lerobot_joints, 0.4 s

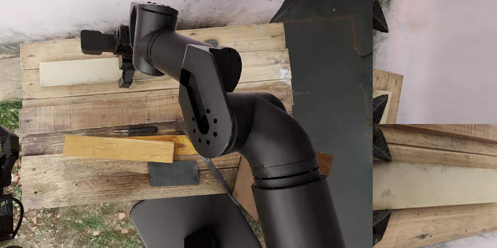R joints -93 -17 140 -50 -88 13 34, 614 -138 6, 20 40 -89, 90 -44 0, 78. L joints -2 9 1 -121 10 41 -6, 593 211 167, 96 -17 -24, -17 -99 2, 95. Camera 305 -210 758, 7 -4 -100, -50 -87 0
{"right_j1.pos": -93.3, "right_j2.pos": -17.4, "right_j3.pos": 140.1, "right_j4.pos": -50.4, "right_j5.pos": -88.2, "right_j6.pos": 12.9, "right_j7.pos": 33.8, "right_grip.pos": 82, "left_j1.pos": -1.8, "left_j2.pos": 9.2, "left_j3.pos": 1.1, "left_j4.pos": -120.6, "left_j5.pos": 9.7, "left_j6.pos": 41.2, "left_j7.pos": -5.7, "left_grip.pos": 100}

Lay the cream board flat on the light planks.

{"right_j1.pos": -92.6, "right_j2.pos": -17.2, "right_j3.pos": 140.2, "right_j4.pos": -49.9, "right_j5.pos": -88.0, "right_j6.pos": 12.4, "right_j7.pos": 33.3, "right_grip.pos": 100, "left_j1.pos": -1.8, "left_j2.pos": 9.2, "left_j3.pos": 1.1, "left_j4.pos": -120.6, "left_j5.pos": 9.7, "left_j6.pos": 41.2, "left_j7.pos": -5.7, "left_grip.pos": 100}
